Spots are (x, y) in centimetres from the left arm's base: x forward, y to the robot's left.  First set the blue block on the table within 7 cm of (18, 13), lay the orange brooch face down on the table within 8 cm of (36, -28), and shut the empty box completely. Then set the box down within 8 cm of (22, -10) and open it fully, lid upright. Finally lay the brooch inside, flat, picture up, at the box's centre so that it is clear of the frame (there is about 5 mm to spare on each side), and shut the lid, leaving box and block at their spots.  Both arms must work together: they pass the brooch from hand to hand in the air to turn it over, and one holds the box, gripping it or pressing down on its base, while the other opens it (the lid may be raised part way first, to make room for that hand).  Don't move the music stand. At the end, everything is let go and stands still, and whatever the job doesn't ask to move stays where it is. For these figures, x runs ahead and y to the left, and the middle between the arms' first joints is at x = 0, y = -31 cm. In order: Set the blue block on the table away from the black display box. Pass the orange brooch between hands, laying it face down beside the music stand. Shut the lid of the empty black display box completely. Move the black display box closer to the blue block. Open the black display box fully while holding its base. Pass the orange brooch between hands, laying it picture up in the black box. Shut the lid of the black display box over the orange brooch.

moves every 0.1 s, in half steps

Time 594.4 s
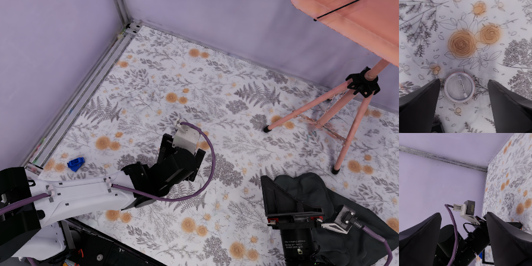C567 R535632282494495600525597506059 L488683308531563571591501460060

L484486494
L495488498
L500492500
L500496500
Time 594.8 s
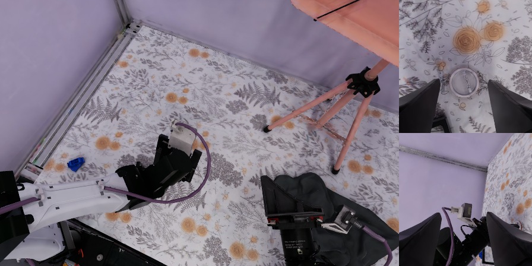C567 R535632282494495600525597506059 L486682308531562572592501460060

L502496499
L502494499
L504492500
L504494500
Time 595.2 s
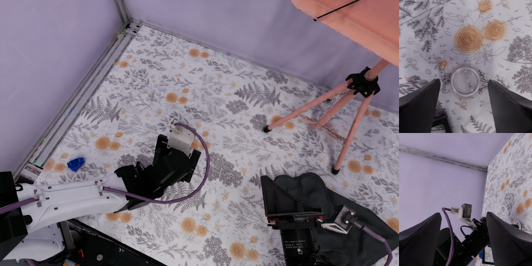C567 R535632282494495600525597506059 L486681308531562572592501460060

L504496500
L504500500
L504500500
L504500500
